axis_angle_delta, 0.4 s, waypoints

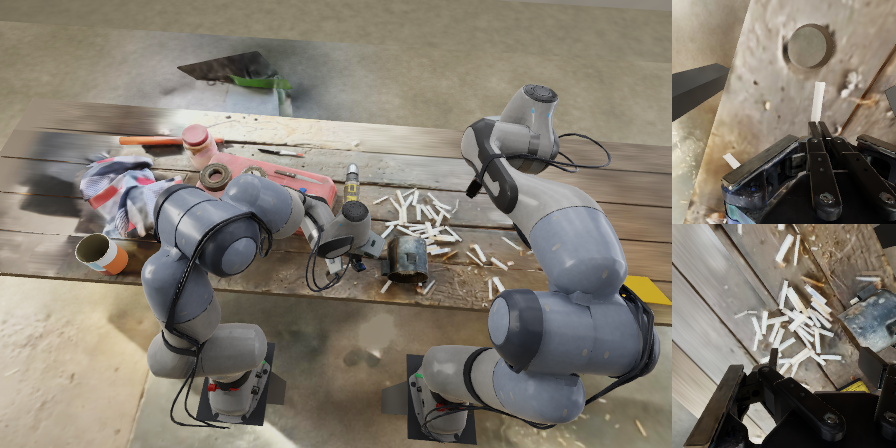R 502 -347 338, -1 1 -100, -83 56 1, 78. L 351 -22 50, -3 -6 -100, 91 41 -5, 5. Camera -96 30 1200, 46 2 -89, 8 -100 2

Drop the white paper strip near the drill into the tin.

right position: 0.0 0.0 0.0; gripper: 7.8
left position: 0.8 16.3 9.6; rotation: 0.82 0.24 0.52 14.8; gripper: 0.0
